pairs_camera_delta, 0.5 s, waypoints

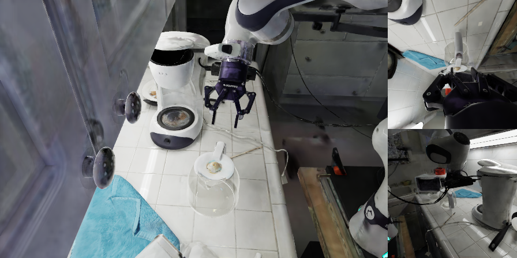R 84 -14 754, -17 99 1, 97 17 -20, 58. Camera 681, 0 -75 -66

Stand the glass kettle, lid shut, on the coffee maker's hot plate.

position x=+0 y=+26 z=+27 rotation rx=-0.1 ry=+0.6 rz=+0.4 grip=-1
